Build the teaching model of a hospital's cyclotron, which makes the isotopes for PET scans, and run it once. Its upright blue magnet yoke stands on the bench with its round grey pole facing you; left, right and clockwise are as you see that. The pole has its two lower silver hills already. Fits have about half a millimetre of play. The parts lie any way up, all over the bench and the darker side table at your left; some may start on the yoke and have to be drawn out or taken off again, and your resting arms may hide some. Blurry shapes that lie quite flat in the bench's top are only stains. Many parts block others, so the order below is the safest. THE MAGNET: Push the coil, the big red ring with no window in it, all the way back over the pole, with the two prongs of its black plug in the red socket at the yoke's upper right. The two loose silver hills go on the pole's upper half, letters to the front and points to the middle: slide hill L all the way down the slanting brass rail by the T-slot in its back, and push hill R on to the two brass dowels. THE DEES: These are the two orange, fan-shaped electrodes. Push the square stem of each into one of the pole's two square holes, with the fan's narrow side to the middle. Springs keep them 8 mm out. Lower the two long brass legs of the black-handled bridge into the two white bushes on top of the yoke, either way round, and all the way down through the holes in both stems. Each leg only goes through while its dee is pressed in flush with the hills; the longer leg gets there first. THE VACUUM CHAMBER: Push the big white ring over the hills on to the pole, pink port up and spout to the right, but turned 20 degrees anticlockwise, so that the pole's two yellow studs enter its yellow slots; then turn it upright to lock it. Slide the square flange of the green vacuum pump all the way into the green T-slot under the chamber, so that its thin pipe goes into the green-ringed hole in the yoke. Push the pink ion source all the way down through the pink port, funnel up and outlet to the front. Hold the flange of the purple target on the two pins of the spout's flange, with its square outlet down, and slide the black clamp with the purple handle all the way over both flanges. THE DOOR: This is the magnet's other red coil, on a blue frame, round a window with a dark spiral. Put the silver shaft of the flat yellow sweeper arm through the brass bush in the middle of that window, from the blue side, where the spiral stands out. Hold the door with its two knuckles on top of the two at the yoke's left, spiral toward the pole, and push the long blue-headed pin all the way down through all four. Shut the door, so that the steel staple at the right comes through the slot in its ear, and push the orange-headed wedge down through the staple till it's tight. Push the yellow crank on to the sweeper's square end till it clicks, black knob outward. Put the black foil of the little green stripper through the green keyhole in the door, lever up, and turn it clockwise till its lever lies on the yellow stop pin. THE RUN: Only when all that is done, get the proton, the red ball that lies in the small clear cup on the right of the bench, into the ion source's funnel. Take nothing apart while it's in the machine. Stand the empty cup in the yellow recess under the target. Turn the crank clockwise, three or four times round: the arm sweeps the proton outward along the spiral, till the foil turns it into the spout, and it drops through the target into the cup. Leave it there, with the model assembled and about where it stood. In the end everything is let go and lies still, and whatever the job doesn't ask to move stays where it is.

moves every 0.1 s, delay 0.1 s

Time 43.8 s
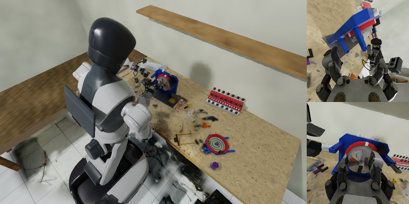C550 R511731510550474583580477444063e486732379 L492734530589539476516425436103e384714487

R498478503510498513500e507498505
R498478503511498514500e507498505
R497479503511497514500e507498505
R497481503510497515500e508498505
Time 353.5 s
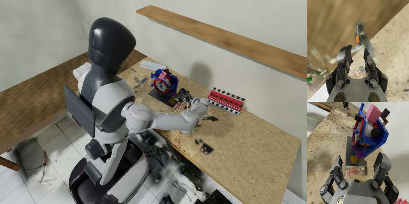C550 R551735469435524572560458569100e551684369 L384772584495586551600502507032e372719475

L498503505
L499501503
hold
hold
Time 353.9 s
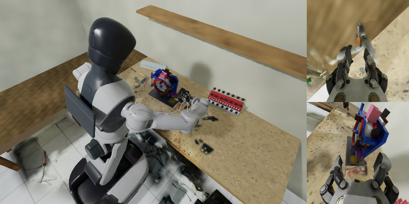C550 R551735469435524572560458569100e551684369 L384773585495587550600501508032e373718477

hold
L500507504
L500515508500499499500
L500517508
L501514507
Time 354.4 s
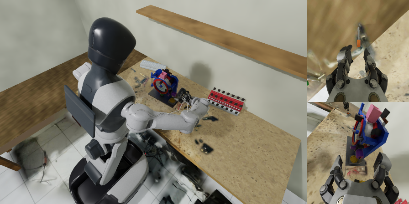C550 R551735469435524572560458569100e551684369 L383777587495587550600501508032e374718478

L501510506
L500506504
L500505503
L500505504
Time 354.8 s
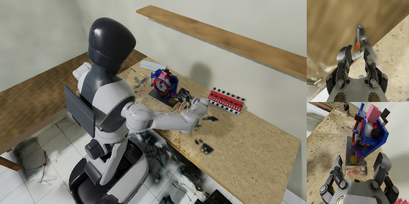C550 R551735469435524572560458569100e551684369 L384781589496587550600500508032e376717481

L500506504
L499506504
L499506503
L499505503
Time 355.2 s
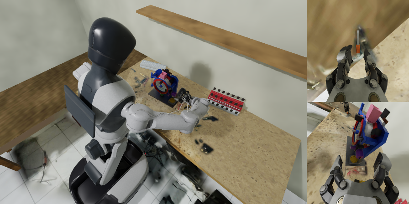C550 R551735469435524572560458569100e551684369 L383783591496587550600500508032e378716483

L500502502500500500468
L500500500500500500468
L500500500500500501481
L500500500500500501489
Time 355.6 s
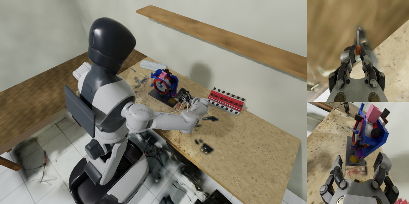C550 R551735469435524572560458569100e551684369 L383784591496587550600500508012e378715484

L500500500500500500489
L500500500500500500489
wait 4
L500489500
L500478500
L498471502
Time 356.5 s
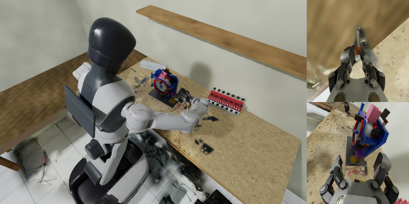C550 R551735469435524572560458569100e551684369 L384782591496587549600500508012e378715483

L498472501
L499483501
L499495500
L498501499
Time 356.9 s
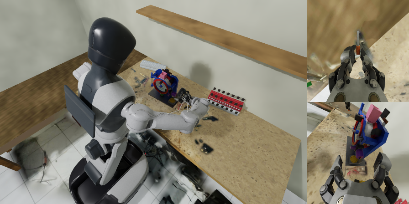C550 R551735469435524572560458569100e551684369 L384773592496587550600500508012e376715483

hold
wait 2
L510499501501501498490e502501500
L539497505504503492490e510504498
L581491509509506484490e521508496
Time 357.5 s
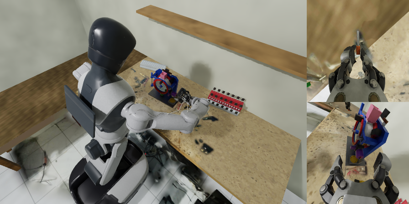C550 R551735469435524572560458569100e551684369 L387773592498586551600498507012e377716482

L619479509513508476490e532510494
L646461504516509470490e541511492
L662439495516508465490e548509490
L600457493509505478490e530504494
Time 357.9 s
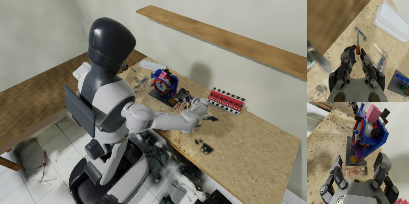C550 R551735469435524572560458569100e551684369 L436761595533568565592461494012e389719480

L599443485509505476490e532502493
L627411474511503464490e545501488
L597432475507505475490e535500491
L581425470505504475490e534497491
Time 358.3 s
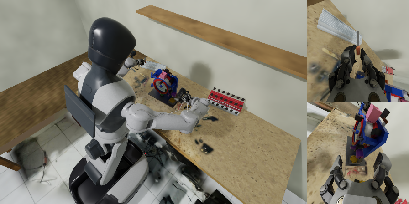C550 R551735469435524572560458569100e551684369 L481735587560539570568429481012e405720476

L592398459504501464490e542494486
L572422463503504475490e532494490
L553428464501503478490e529493490
L551414458499501472490e533491486
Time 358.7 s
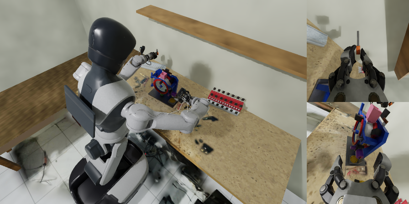C550 R551735469435524572560458569100e551684369 L510704575571511570537410477012e419718472

L557402445499504471490e536488485
L535428459498503479490e526490489
L519458475499503488490e515493493
L507483490500501496490e506497497
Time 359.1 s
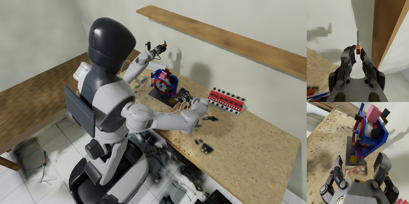C550 R551735469435524572560458569100e551684369 L527674558573488567504402479011e429715467

L501496498
L501498499
L501498499
L501498499
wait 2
L501497498500500499490e500500500
L503491493500501495490e500500498
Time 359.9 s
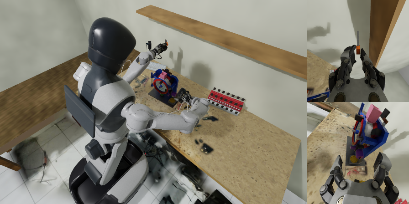C550 R551735469435524572560458569100e551684369 L528671556573486567501402479011e431714466

L506483485501502490490e501501497
L508477478501502485490e501501495
L508475473499502482490e501502494
L506475470496502479490e501502493
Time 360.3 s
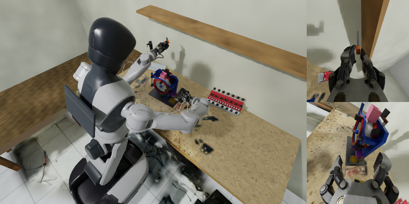C550 R551735469435524572560458569100e551684369 L530663550570473566483404478011e431715465

L502476468493502475490e501502491
L499483468489502473490e501503490
L497494470484502473490e501503489
L495507472479502473490e501503489
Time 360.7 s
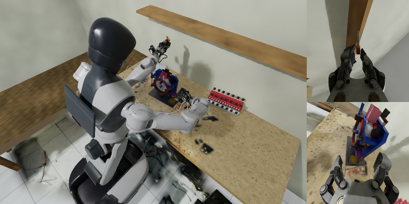C550 R551735469435524572560458569100e551684369 L529653538557457570447415490011e432715461

L497522473474502475490e501503488
L501538474469503478490e501503488
L505551471465504481490e501502489
L510563465463504485490e500502489
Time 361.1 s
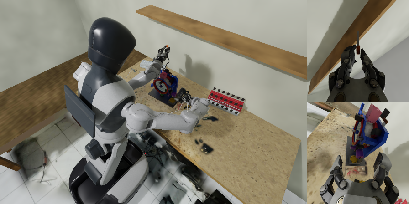C550 R551735469435524572560458569100e551684369 L528664528544471585420444522011e433716457

L514570457463504489490e501502489
L516573450463505493490e500502489
L515572444464506497490e500502490
L513566441468506499490e499502492
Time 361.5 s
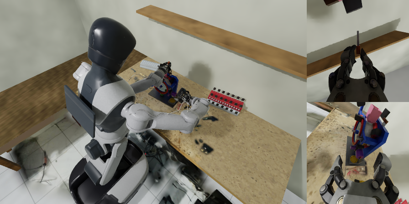C550 R551735469435524572560458569100e551684369 L533693510547514587416477549011e433717453

L510555443472506500490e499501493
L506545449477505502490e500501494
L503532460483503502490e500501495
L502518476491502501490e500501497
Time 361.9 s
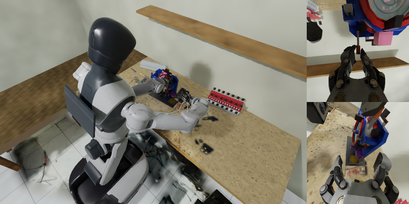C550 R551735469435524572560458569100e551684369 L536714488552546572419498559011e433717450

L501507491497501500490e499501499
L499503498
L499503500
L499503500
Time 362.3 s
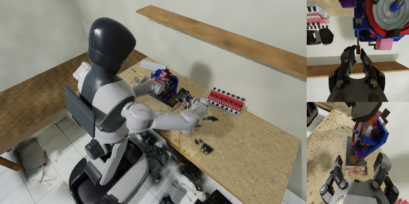C550 R551735469435524572560458569100e551684369 L537717484553550569420501560011e433717450

L499502500
L499502500
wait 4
L500503501
L500506501
L500508502500499500490e497503483
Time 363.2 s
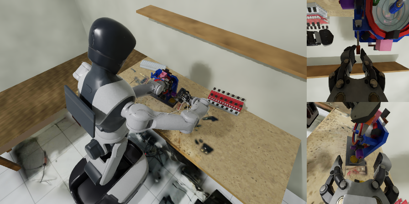C550 R551735469435524572560458569100e551684369 L536717484553550569420502560011e433718449

L500508501e497503479
L499507499
L499502500
hold
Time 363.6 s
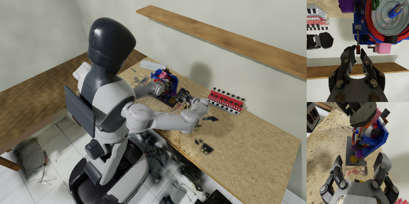C550 R551735469435524572560458569100e551684369 L536720485552550569420502560011e432718445

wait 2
L500500501
L500501501501499500490
L500502500
L501503499
L501503499
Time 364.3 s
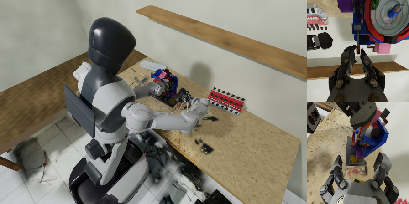C550 R551735469435524572560458569100e551684369 L536720485552549570419501559011e432718444

L500504499e498501493
L500504500e498502494
L500505500
L500503500
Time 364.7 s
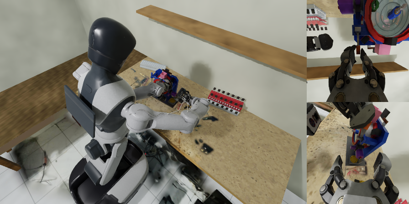C550 R551735469435524572560458569100e551684369 L536721485552549570419501559011e431719443

hold
hold
hold
L500505501
L501509501
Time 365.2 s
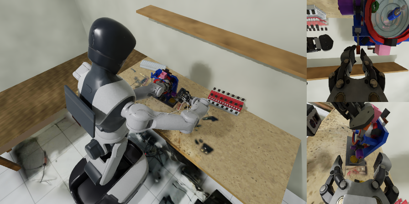C550 R551735469435524572560458569100e551684369 L536722485552549570419501559011e431719443

L501512501
L501511501
L500508501
L500507501
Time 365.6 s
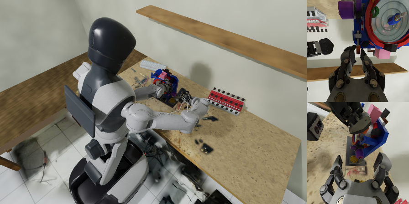C550 R551735469435524572560458569100e551684369 L537726485552549570419501559011e431719443

L500507501
L500507501
L500507501
L500507501
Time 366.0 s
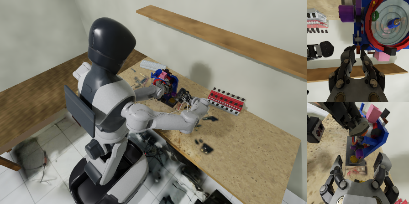C550 R551735469435524572560458569100e551684369 L537728485552549570419501559011e430720443

L500505500
L499504500
L499504500
L499504500
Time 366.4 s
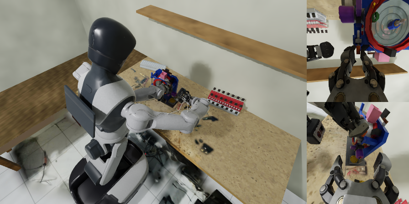C550 R551735469435524572560458569100e551684369 L537729486552548570419502559011e430720443

L499504500
L499504500
L499503500
L499503500
L499503500
L499503500
L500503500
L500503500
L499503500
L500502500
L500501500
L500501500500500500514
L500501500500500500511
L500500500500500500508
L501497500
L501496500
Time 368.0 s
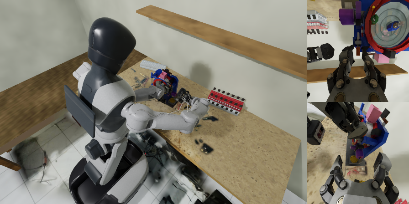C550 R551735469435524572560458569100e551684369 L537730485552549570419501559021e430720443

L501497500
L501497500
L500498500
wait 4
R501502500499506502490 L495486499
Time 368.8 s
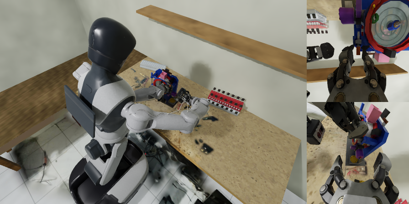C550 R551735469435524572560458569100e551684368 L537729485552549570419501559021e430720443

R502504500498512504490 L489472498
R501504496498511504494 L491471497
R502504495498511504494 L482480499
R504505497499512504494 L472484499
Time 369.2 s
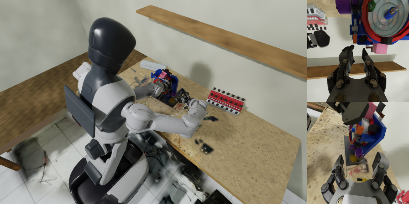C550 R552736470445524580571463560090e551685361 L533720485552549570419501559021e429720443

R503507496499512504500 L470486500
R503508496498512504489 L469493504501501499500
R503508496498513504489 L467499509503501499500
R503508496498512503493 L468504511503501500500e468512488
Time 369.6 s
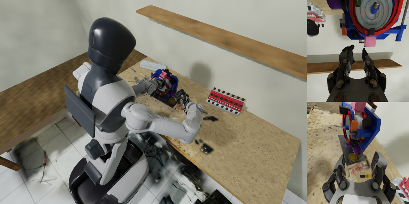C550 R553739470459523588583468546079e550686353 L520715486553547571419501559021e420724443

R502509495498511504493 L470506512501500499500e471509482
R504509496498512504495 L467512514498497499500
R504510496498512504500 L468512514498497499500
R503510496498512504489 L469510514498497499500
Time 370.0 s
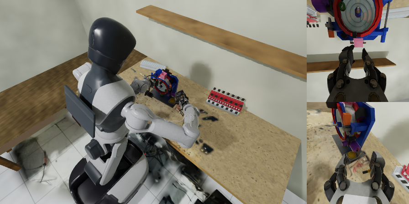C550 R555742470475523594591474531071e549687348 L508717492553545572419502558021e408728439

R503511496498512504489 L468511515497497499500e475503488
R503510496498511504493 L470511514497496499500e476502484
R504510497498512503493e499499496 L468514513496495499500
R505510497499513503494 L468513513496496499500
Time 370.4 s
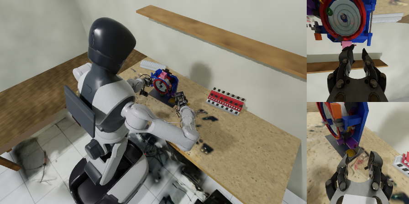C550 R557746469491525596597479514059e548688344 L496721497550547573416506554021e398729436

R502511497498511504500 L468512514497496499500
R503512497498511504494 L469511514497496499500e478498487
R504512497498512504494 L467512513496496499500e480497484
R503511498498512504500 L468512512495495499500
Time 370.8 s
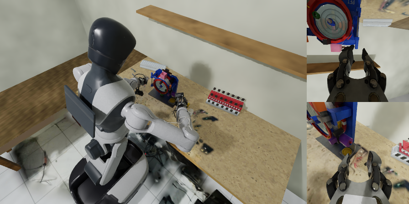C550 R560750469508527596599484496052e547688344 L483725503547549574413510549021e388729434

R502511499499512504494 L468512512495495500500
R502511499499512504495 L467512513495495499500
R502512499498511504500 L468511512496495499500
R502511500498511504494 L467511512496494499500e483494486
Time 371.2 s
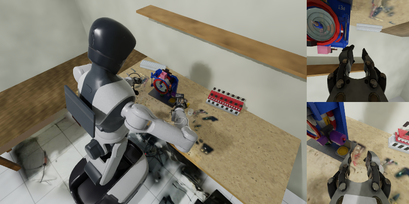C550 R562754468524530592597489478045e546691344 L470729508543553573410515542021e380728430

R503511500499512504494 L466512512495494499500e485493484
R502510501499511504500 L467512511495495499500
R503511501498511504500 L467511511495495499500
R504511501498512504500 L466511511495494499500
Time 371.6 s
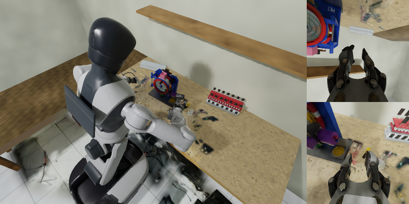C550 R565759468539534586592493461040e545695347 L458734513539557572408520534021e374725426

R504511501499512504500 L467510511496494499500
R505511501499512504500 L467510510495494500505
R506512501499512504500 L466511510494494500505
R506511502499512504500 L467510510495495499500
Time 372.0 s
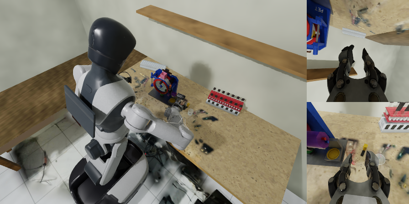C550 R568763469551538577584497445040e543700351 L445738517534562571406523524024e369723423

R506511502498512504500 L466510509495494499500
R507511503498513504500 L465510509494493499500
R507510504499512504500 L467510509494494499500
R507510505499512504500 L466509509495494499500
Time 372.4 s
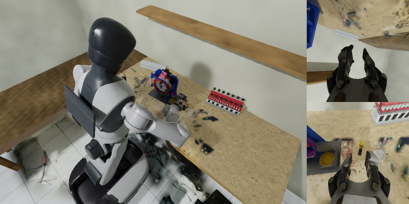C550 R571767469562543565572499431040e541704357 L431741521529567568405527514026e366721420

R509510505499513504500 L464510509494493499500
R508509507499512504500 L465510508494493499500
R504505504499506502500 L466510508494493499500
R500502502 L465510507493493499500
